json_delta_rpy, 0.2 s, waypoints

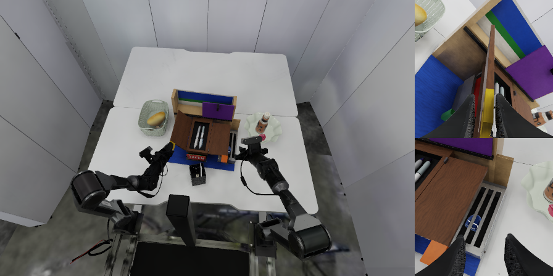R 318 -192 230, 72 25 -65, 33 -94 0, 32. L 315 159 189, 95 -21 -24, 4 -65 76, 16. Camera -158 -44 1065, 52 3 -85, 9 -100 3

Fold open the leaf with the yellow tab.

{"right": {"position": {"x": -0.1, "y": 0.1, "z": 0.1}, "rotation": {"roll": 0.0, "pitch": -0.1, "yaw": 0.0}, "grip": 0.33}, "left": {"position": {"x": -6.3, "y": 12.9, "z": -45.1}, "rotation": {"roll": -19.5, "pitch": 10.4, "yaw": 2.9}, "grip": 0.16}}
